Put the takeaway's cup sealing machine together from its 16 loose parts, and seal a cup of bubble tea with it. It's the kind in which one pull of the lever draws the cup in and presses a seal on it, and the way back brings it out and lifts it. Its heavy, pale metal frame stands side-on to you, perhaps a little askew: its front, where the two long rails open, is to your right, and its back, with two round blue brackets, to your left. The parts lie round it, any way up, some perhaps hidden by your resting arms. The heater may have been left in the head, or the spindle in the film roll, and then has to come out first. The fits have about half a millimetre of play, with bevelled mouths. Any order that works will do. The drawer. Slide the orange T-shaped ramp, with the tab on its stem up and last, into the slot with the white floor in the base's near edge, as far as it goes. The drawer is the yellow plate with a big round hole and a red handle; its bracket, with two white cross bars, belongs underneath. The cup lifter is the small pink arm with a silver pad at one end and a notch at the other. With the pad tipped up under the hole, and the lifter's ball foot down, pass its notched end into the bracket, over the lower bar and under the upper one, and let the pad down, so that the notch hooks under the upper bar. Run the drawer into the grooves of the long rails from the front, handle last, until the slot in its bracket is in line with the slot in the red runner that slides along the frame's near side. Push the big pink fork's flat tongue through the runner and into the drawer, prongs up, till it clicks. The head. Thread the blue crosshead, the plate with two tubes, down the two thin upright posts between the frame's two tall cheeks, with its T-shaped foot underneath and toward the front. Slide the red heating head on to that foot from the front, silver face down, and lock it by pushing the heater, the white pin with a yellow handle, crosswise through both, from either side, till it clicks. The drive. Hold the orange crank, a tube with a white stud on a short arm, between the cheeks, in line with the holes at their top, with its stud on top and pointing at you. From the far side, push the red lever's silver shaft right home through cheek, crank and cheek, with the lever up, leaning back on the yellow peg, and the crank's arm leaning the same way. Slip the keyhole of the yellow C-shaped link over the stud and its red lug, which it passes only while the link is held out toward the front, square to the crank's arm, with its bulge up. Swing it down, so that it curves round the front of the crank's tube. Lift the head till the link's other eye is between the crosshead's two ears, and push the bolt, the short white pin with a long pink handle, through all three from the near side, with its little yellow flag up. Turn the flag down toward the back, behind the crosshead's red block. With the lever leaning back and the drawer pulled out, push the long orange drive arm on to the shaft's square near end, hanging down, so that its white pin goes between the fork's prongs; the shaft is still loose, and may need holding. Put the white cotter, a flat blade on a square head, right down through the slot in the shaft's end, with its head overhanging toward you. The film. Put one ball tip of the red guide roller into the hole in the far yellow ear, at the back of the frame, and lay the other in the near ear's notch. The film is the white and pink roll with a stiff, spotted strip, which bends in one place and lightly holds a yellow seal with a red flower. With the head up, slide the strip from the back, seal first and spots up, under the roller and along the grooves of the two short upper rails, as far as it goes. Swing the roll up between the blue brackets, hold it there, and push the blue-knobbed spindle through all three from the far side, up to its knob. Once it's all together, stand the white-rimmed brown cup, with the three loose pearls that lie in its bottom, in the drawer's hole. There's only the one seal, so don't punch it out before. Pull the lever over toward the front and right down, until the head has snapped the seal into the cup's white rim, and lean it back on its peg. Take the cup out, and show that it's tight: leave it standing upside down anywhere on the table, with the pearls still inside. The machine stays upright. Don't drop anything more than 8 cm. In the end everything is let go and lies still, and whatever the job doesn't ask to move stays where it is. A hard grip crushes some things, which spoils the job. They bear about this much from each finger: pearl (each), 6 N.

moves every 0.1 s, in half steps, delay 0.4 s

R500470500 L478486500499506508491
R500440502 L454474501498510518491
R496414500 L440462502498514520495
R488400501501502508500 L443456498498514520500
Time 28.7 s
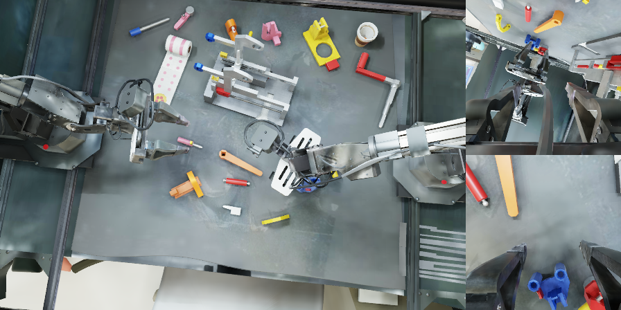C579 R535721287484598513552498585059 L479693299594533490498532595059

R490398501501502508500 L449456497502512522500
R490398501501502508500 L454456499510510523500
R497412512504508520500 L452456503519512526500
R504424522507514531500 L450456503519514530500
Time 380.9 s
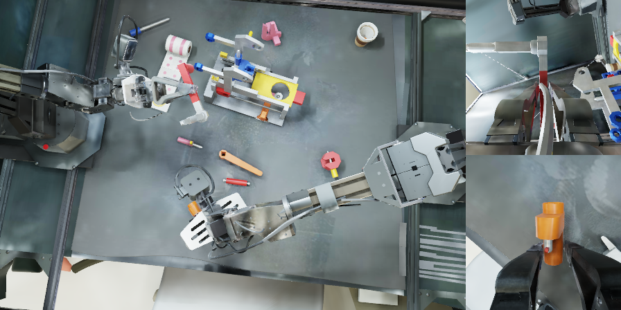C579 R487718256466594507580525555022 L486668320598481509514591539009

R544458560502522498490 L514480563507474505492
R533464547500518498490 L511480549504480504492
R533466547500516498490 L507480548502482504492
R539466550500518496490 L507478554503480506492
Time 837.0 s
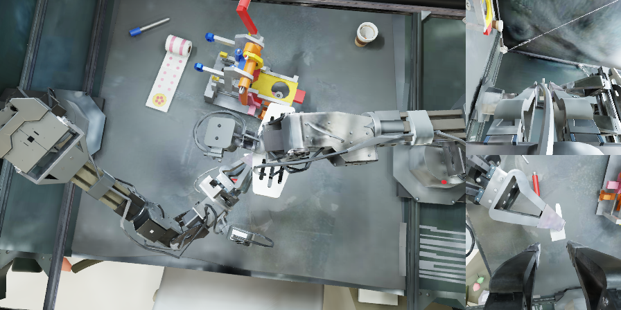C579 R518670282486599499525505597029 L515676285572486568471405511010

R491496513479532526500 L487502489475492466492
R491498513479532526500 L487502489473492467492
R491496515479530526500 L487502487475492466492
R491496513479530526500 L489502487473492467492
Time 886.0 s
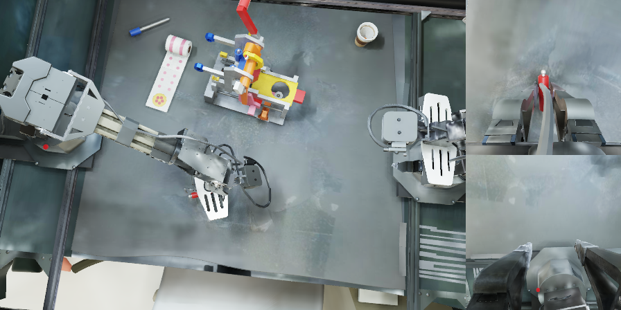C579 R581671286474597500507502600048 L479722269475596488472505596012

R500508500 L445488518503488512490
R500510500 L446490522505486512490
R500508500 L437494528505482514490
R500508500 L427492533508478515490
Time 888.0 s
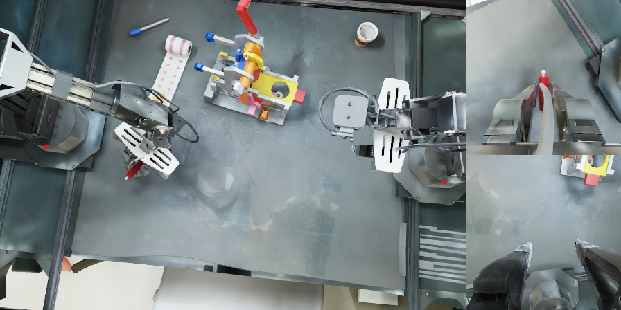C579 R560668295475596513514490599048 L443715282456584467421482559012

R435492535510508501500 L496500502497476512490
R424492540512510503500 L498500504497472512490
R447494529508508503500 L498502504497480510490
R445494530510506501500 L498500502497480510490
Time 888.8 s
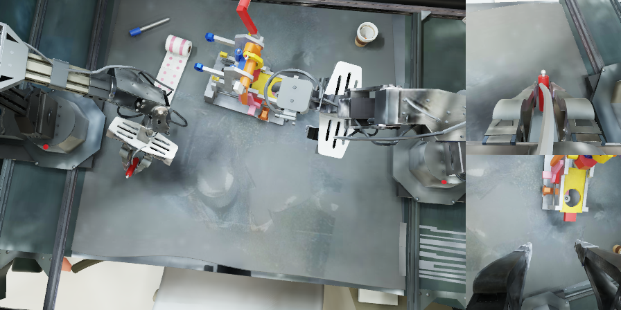C579 R539666304475593526521479596048 L443714283460579453410476537012

R439496536512508503500 L504498500495478513490
R428498541512510503500 L504498502493472515490
R451494531508508503500 L502502502495480513490
R449496533508508503500 L502502502495480513490
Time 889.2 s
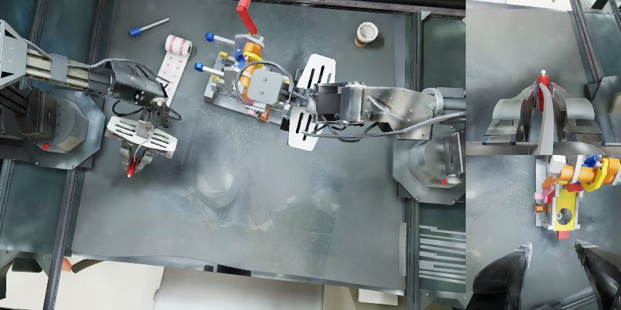C579 R528666309475591532525474593048 L443713283463576447407472525012

R440496538510510503500 L504500500493478515490
R430498541514510503500 L506500501494474519490
R453496533510508503500 L504502500495482515490
R453496533510508503500 L504504500493482515490
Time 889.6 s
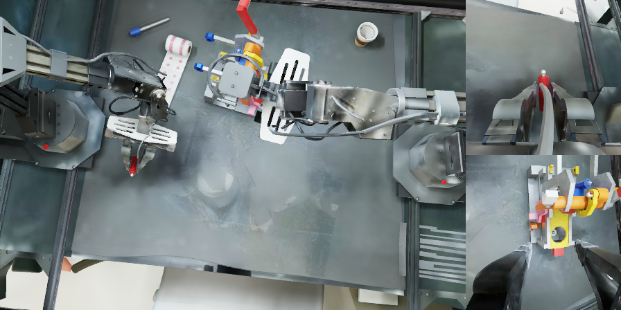C579 R518666314475589538528469591048 L445712283467573440406468514012

R442494538511510505500 L506502499492478517490
R434498541513510505500 L508502501492474519490
R453494535508508503500 L504504502494480517490
R463494530508508503500 L502504502493484515490
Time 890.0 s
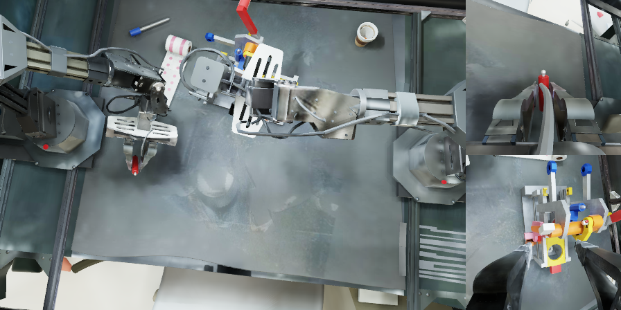C579 R507667318476587544531464588048 L446711283470569434407463503012

R467490527508506503500 L502504500493486515490
R469490527508506503500 L504504500493486513490
R474488523506506503500 L502504500493488513490
R480488522506506503500 L502506500495490511490
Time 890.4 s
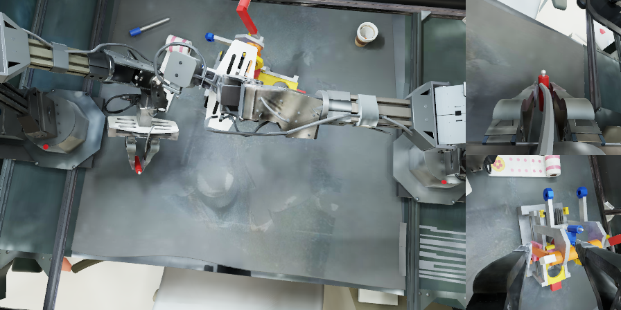C579 R497669323478584549535460584048 L448711284475566429409458493012

R486488520504504504500 L500506500495492511490
R490486517504504504500 L500506500495492511490
R489486515504504504500 L498506500497492510490
R492484517504504504500 L498506500497492510490
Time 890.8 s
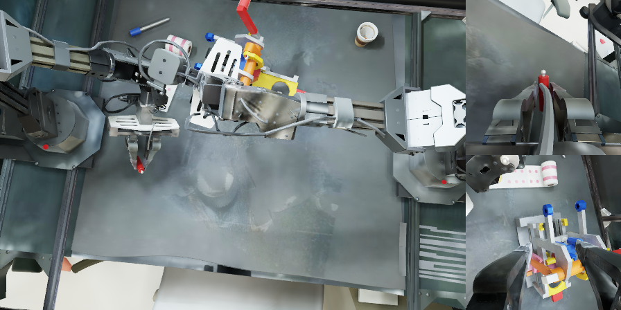C579 R491671325479582553537457582048 L449710284478563426411455488012

R492484517 L498506500497494510490
R494482517504504504500 L500506500497494508490
R499482512 L498506498497496506490
R503482512 L498506498497498506490
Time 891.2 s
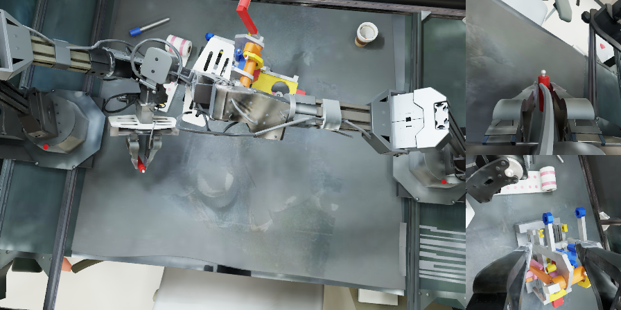C579 R488671327479581554537456581048 L449710284479562425413453485012

R505480510 L498506500497498506490
R505482510 L498506500497498506490
R505480510 L498506500497498506490
R505482510 L498506498497498506490
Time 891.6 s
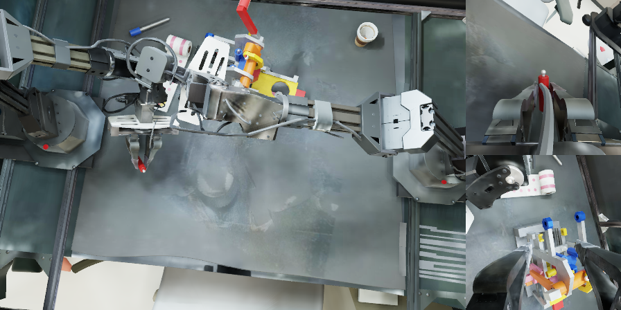C579 R487672327479581555538455581048 L450710284480562424414452484012

R505480510 L498506500497498506490
R505480510 L498506500497498506490
R505482510 L496508498497500506490
R505484510 L498508500499500506490
R505482510 L496506498499500506490
R505482510 L498506498497500506490
R505484510 L496506498497500506490
R505482510 L498506498499498506490
R505484510 L496506498499500506490
R505482510 L498506498499500506490
R505482510 L496506498497500506490
R505482510 L498506498497500506490
R505484510 L498506498497500506490
R505482510 L498506498499500506490
R505484510 L498506500
R505484510 L498506498
R505482510 L498506498
R505480510 L498506498
R505484510 L500506500
R505482510 L508502503493484513490
R505482510 L517500506488470519490
R505482510 L523498510484460524490
R505482510 L525496514483460526490
R505482510 L525494514483460528490
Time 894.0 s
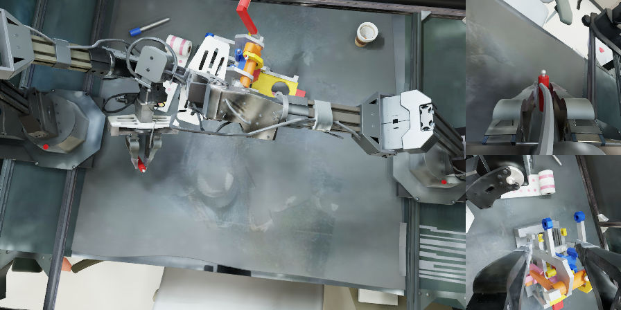C579 R487672327479581555538455581048 L450710284481561423415451482011

R505482510 L528496515481460526490
R505482508 L528496517481460526490
R504484504 L528494519479460526490
R502488502 L528494523478460524490
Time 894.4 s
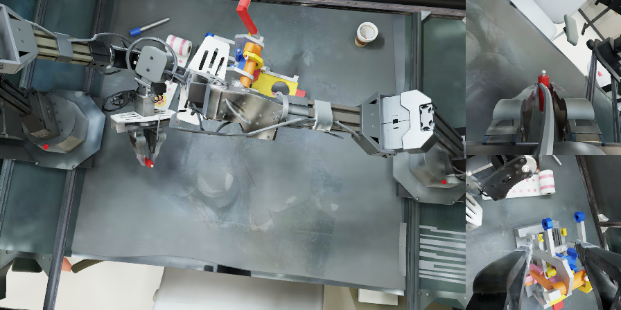C579 R487671328479581555538455580048 L455708287493553416427440468011

R502488502 L529494525478460524490
R502488502 L529494529476460524490
R502488502 L529494529474460525490
R502488500 L527494533474460523490
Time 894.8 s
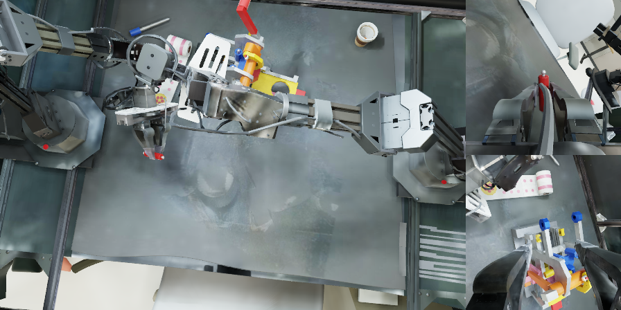C579 R487671328479580556539454580048 L460706290509545411444428459011

R502488502 L528494535474460523490
R502486502 L528494539472460521490
R502488500 L528496541472460521490
R502488502 L525496546470460521490
